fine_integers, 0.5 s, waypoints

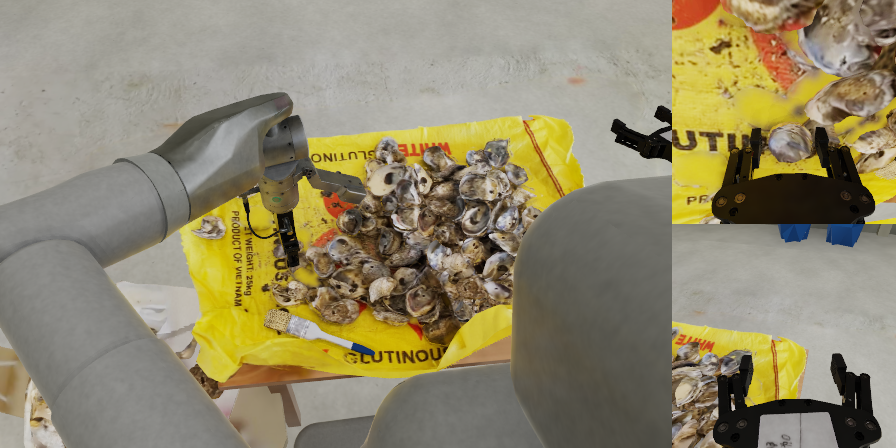R 464 -347 234, 94 21 -28, 23 -97 2, 70. L 424 198 23, -8 0 -100, -98 -20 8, 48. Camera 7 158 782, 51 -5 -86, -10 -99 0
46437,-34712,23426,-24041,-2923,-18013,6980,42395,19831,2299,23980,-19497,-998,4822

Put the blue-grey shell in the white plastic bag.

46437,-34712,23425,-24041,-2923,-18013,6980,42391,19721,2303,23974,-19504,-998,0
